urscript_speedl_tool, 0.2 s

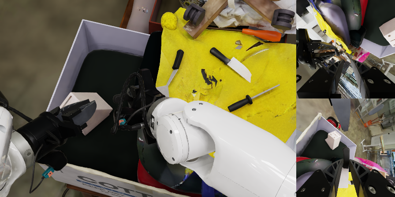R -30 782 358, -42 70 57, -8 -66 75, 15. L -124 775 336, 65 37 67, -70 63 33, 29. Camera 1258, 0 91 41, 100 0 0

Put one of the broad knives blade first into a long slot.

speedl(in_tool([0.088, 0.014, 0.070, -0.29, 0.16, -0.09]), a=5) # right
rq_move(255) # right
speedl(in_tool([0.017, -0.042, 0.000, 0.97, 0.64, 0.51]), a=5) # left
rq_move(177) # left
